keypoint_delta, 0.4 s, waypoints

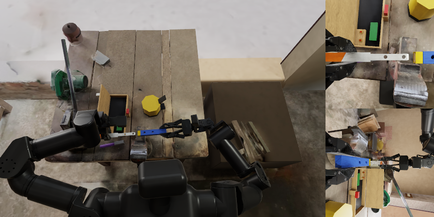R -7 1074 342, -98 19 -8, -8 0 100, 28. L -294 1069 320, -1 100 0, 8 0 -100, 23. Camera 1265, 0 91 41, 100 0 0

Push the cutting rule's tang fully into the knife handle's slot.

R500500500498499527502500472 L513499500497499522501499476
